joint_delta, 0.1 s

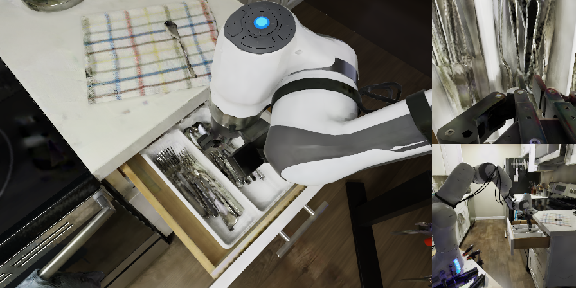R joints -2 41 -8 -99 0 146 43, 681 -134 -104, 9 -11 -99, 77 63 0, 14. Camera 685 143 429, 2 -45 -89, -100 -5 0

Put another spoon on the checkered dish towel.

R499513502508504500508500
